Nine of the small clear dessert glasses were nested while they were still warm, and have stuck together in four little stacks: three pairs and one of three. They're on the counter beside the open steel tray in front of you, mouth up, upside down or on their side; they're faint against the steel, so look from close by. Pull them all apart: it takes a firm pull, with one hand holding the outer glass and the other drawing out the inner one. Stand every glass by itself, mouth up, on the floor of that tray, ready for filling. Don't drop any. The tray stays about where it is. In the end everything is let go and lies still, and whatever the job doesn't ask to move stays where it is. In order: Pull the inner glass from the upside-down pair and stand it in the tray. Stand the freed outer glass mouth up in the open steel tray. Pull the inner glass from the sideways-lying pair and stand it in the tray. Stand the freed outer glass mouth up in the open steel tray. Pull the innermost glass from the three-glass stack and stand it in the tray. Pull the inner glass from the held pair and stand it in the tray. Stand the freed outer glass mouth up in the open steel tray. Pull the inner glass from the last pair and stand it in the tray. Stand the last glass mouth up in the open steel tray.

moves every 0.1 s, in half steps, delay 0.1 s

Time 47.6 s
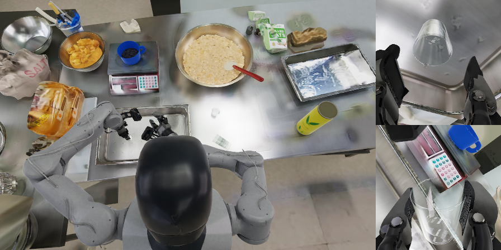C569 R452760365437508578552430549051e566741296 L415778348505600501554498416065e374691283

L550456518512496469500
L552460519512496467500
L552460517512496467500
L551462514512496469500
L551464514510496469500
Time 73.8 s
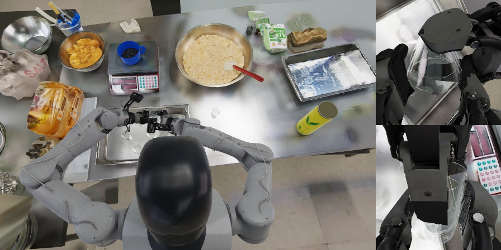C569 R451762364419541543517447583051e573732302 L454758362568567529571448453051e370696277

L494492499
L488488497
L485484494
R502502502 L482480496
R505504507 L480478496
R511508509 L478476497
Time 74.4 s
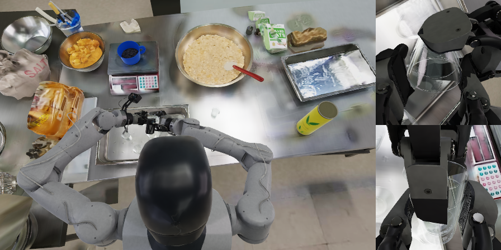C569 R449760361418539541516447583051e572732302 L451756359568567528571447453051e369694275

R515512512 L465462494
R509506507 L455452486
L471466490
L492484499
L504494500
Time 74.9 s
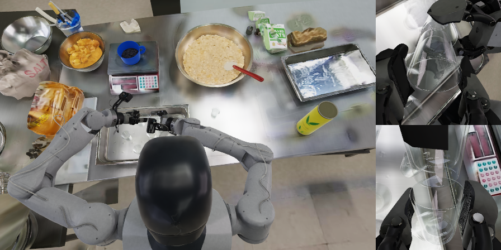C569 R451762363419541542516447583051e573732302 L444750358568568529572448454051e366692270

L502494500
L502494500
L502494500
L502494500
L502494500
L502496500
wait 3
L475506505495496509490
L451516508488490519490
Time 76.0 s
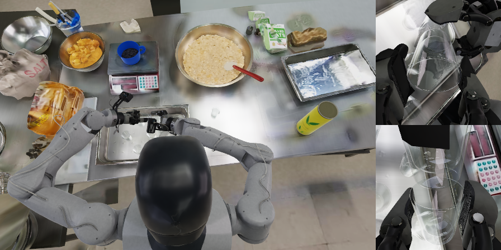C569 R451762363419541542517447583051e573732302 L443749357567568528572448454051e366692270

L438524514485486522490
L436528514483486524490
L435530516483486524490
L437528516485486524490
L438530514483484526490
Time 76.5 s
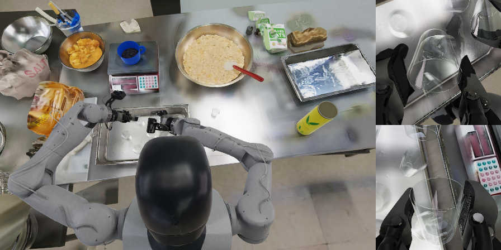C569 R451762363419541542517447583051e573732302 L428756360548584524586459470051e367690273

L438528514483486526490
L437528516483486524490e517508528
L435528516483484524490e519510529
L438532512483486524490
L436532512483486524490
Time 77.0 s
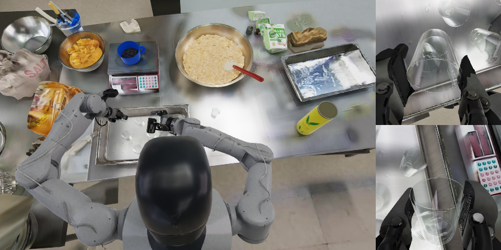C569 R451762363419541542517447583051e573732302 L410763364523596513597479489051e372690281

L436532512483484526490
L438532514483484526490
L448542512485488522490
L454552510488490519490
L471564502491494511490
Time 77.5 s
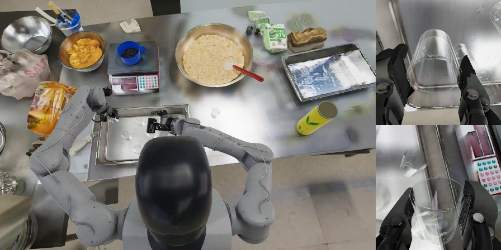C569 R451762363419541542517447583051e573732302 L396771367504600503600496502051e379691289

L486566496496498503490
L493548495
L495540495
L498538500
L498536498
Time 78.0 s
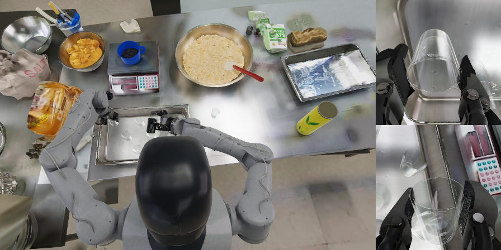C569 R451762363419541542517447583051e573732302 L394783367501600500600499503051e383696292

L499530496e507502507
L499526496e507500505
L494514497
L496512501
L498516500
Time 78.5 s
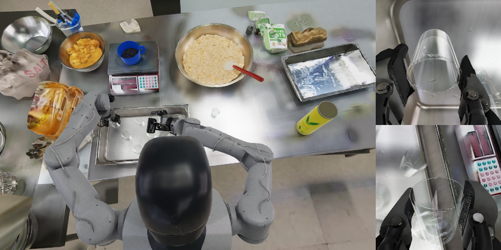C569 R451762363419541542517447583051e573732301 L394788367501600500600499503051e384697294

L498520498
L499520496
L499514496500500502516
L498508498500500502516
L498506498500500500514
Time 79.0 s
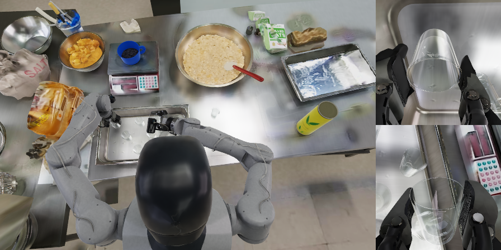C569 R451762363419541542517447583051e573732301 L394791367500600500600500503057e385699294

L496506498
L496504498
L496504498
L496504498
L496504498
L496504498
L498504498
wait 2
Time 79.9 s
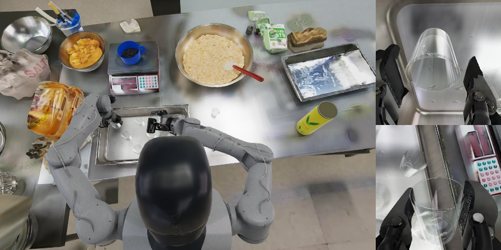C569 R451762363419541542517447583051e573732301 L394792367501600500600499503065e384698294

hold
L498456500
L500412500
L522408505507504493500
L546432502512510483500
L557456493515512480500
L559464493517512480500
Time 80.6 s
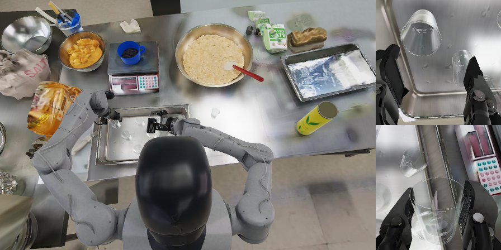C569 R451762363419541542517447583051e573732301 L399776366508600504600492499065e379692289

L564468492517514478500
L564468492515514478500
L562470492515512478500
L562470490515512478500
L562470490515514480500
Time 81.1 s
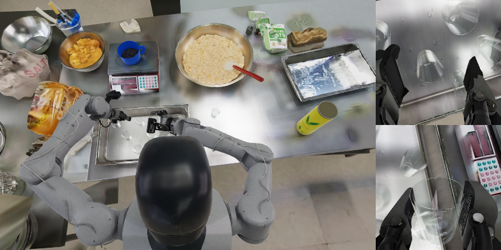C569 R451762363419541542517447583051e573732301 L416768364530594518595472485065e372691280

L562472490515514480500
L562472490515512478500
L560472487515512478500e487518478
L560472487515514480505e490518481
L562472490515514478505
